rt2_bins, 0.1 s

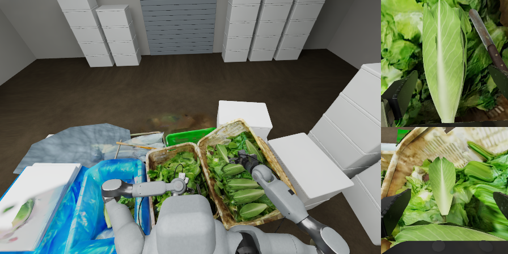R 544 -335 636, 78 21 -59, 26 -97 1, 100. L 383 14 422, 24 -13 -96, -24 -97 7, 86. Camera -78 -18 1616, 68 -1 -73, -4 -100 -2

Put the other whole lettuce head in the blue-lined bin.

0 128 128 128 128 128 128 0 132 128 120 128 128 123 35
